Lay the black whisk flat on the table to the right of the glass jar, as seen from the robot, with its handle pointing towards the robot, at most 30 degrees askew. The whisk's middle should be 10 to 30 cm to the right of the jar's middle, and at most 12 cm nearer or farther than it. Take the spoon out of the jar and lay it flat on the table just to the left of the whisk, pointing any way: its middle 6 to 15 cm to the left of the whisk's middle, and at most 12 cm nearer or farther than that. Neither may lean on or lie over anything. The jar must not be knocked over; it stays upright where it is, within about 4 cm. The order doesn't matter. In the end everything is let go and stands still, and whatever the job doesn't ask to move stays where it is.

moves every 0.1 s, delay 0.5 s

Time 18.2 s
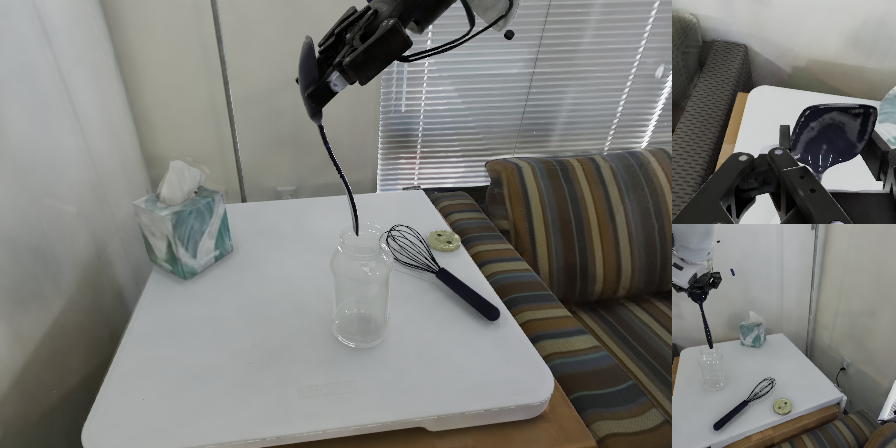C531 R488523359425564483476497597054e609430293

R557553498533472489490
R550556498535472489490
R543557499537473488490
R539557499538473487490
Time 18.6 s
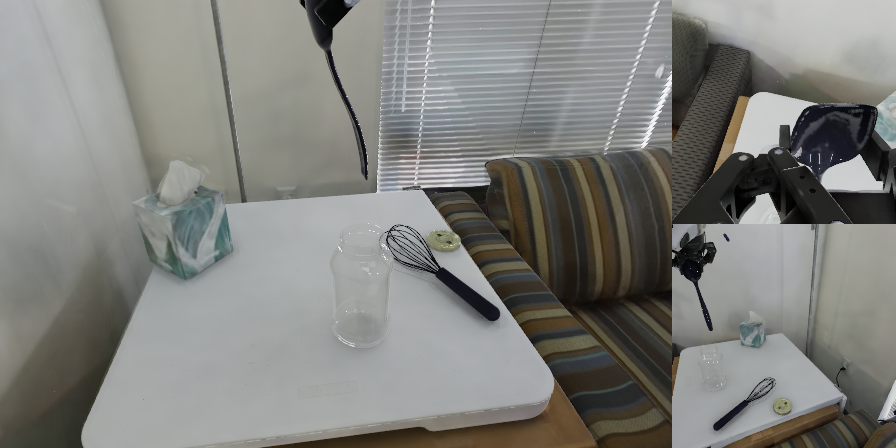C531 R494510359427566484469488594054e614426287

R535558498538472485490
R532558497537472483490
R529559499535471481490
R525561500533470480490
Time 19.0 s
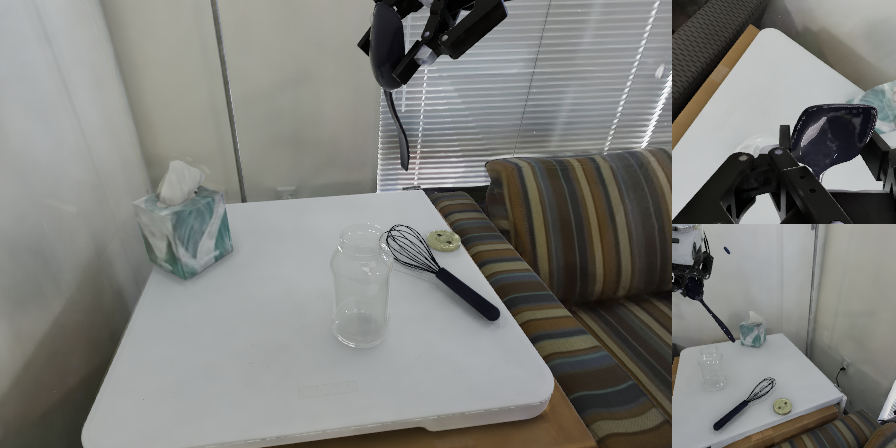C531 R511526360438578491441462571054e617424284

R520563502530468479490
R517564503528467479490
R514566504526465478490
R511567504524465479490
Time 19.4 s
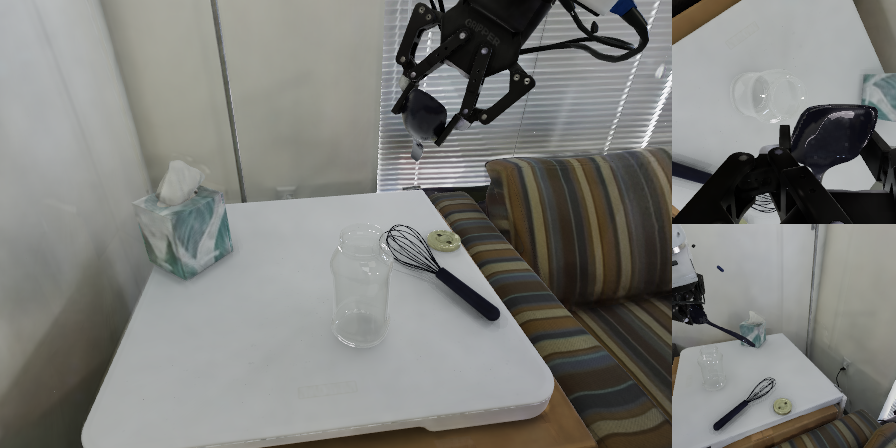C531 R520540360451587505422453541054e616424283

R508573502522465479490
R505578501520464480490
R503582501514470485490
R502585503510476489490
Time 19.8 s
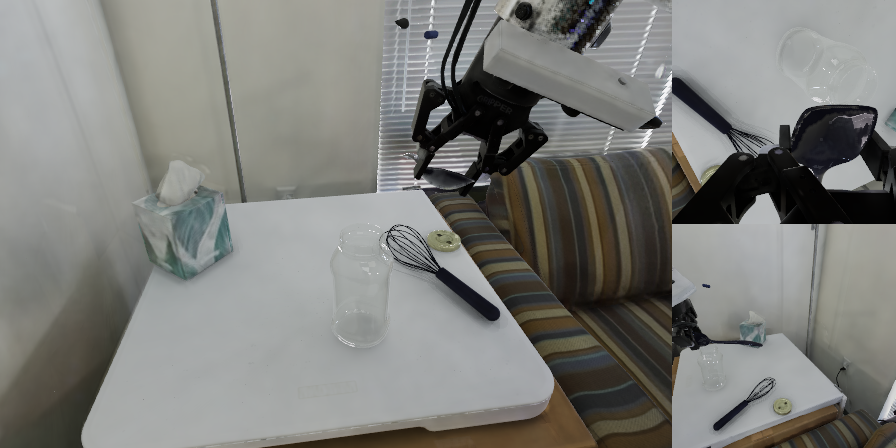C531 R528559360469593521405469495054e609428286

R500578507506484494490
R497570510504490497490
R494559508502493499490
R492551505501495500490
